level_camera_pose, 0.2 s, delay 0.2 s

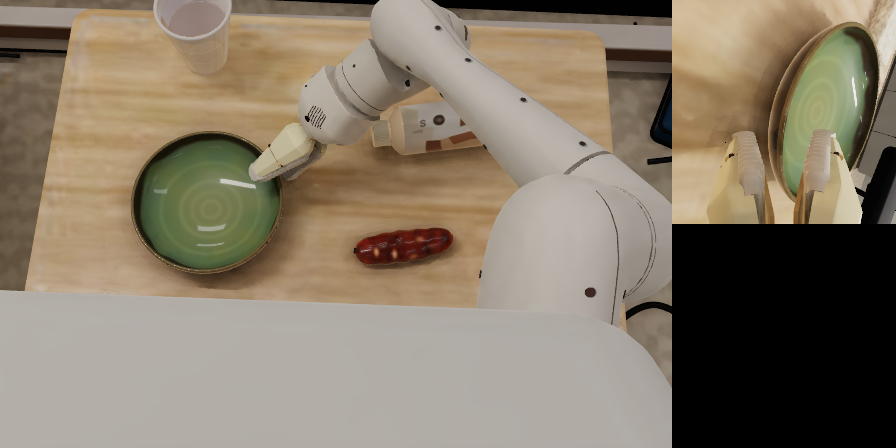R -84 1025 447, -63 70 -33, -62 -71 -33, 45. Camera 1074, 0 94 34, 100 0 0
R479756362437570467438429467045

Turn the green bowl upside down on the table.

R475761360437570466438428467024
